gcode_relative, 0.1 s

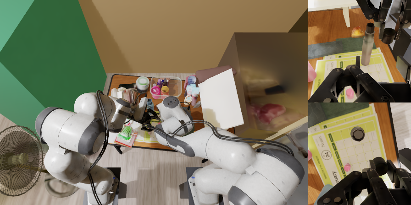R 270 -83 168, -2 -2 -100, -93 37 1, 25. L 308 -32 151, -23 -85 -47, -97 26 0, 63. Camera -92 5 1207, 47 -1 -88, -1 -100 1

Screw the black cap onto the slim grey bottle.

T1 G91 G1 X2.3 Y-9.4 Z7.5 A-0.1 B0.1 C2.1 S0.0
T2 G91 G1 X-3.5 Y-11.4 Z-5.5 A-1.0 B0.1 C0.0 S62.9
